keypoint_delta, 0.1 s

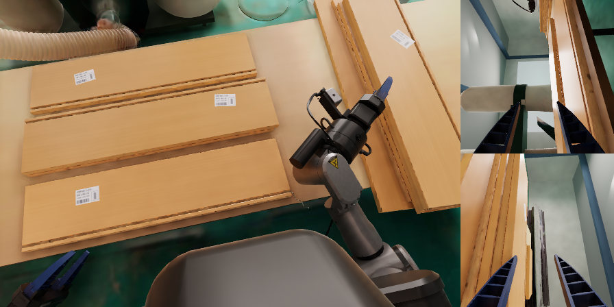R 383 571 384, 63 3 78, 4 -100 1, 54. L -326 599 -10, 57 0 82, 0 100 0, 53. Camera 705, 0 94 35, 100 0 0

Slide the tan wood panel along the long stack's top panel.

R482486483495507502497494501 L500500500500505500500496500
